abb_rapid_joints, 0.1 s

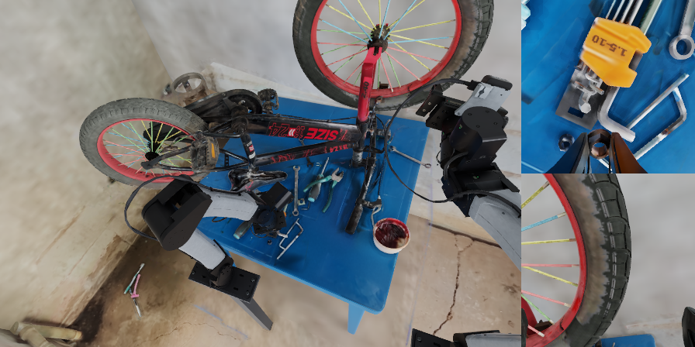R joints 25 82 68 18 24 13, 451 -177 491, 100 2 5, 3 -97 -26, 97. L joints -27 84 27 -20 -11 -56, 218 233 77, 28 7 -96, 49 -87 8, 15. Camera -149 -37 960, 50 35 -79, 36 -92 -18
T_ROB_R: MoveAbsJ [25.0,82.5,67.8,18.0,23.7,13.4], vmax, fine, tool0;
T_ROB_R: g_MoveTo 97.0;
T_ROB_L: MoveAbsJ [-27.5,83.7,26.8,-20.0,-11.0,-56.4], vmax, fine, tool0;
T_ROB_L: g_MoveTo 15.0;

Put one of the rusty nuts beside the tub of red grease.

T_ROB_R: g_MoveTo 97.8;
T_ROB_L: MoveAbsJ [-34.3,89.4,31.3,-21.8,-12.3,-60.9], vmax, fine, tool0;
T_ROB_L: g_MoveTo 0.0;
